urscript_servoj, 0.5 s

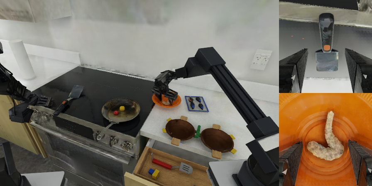R joints 16 65 -34 -33 47 78, 600 -203 17, 35 -31 -88, -67 -75 0, 65. L joints 21 39 11 -69 22 -79, 519 421 87, 56 -16 -81, 28 96 1, 53. Camera -186 16 596, 84 -6 -54, -8 -100 0
servoj([0.2869, 1.1338, -0.6012, -0.5816, 0.8118, 1.3528]) # right
rq_move(2) # right
servoj([0.3584, 0.6747, 0.1971, -1.2024, 0.3853, -1.3768]) # left
rq_move(49) # left

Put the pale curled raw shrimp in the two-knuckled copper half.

servoj([0.2898, 1.1367, -0.6052, -0.5860, 0.8136, 1.3541]) # right
rq_move(23) # right
rq_move(44) # left
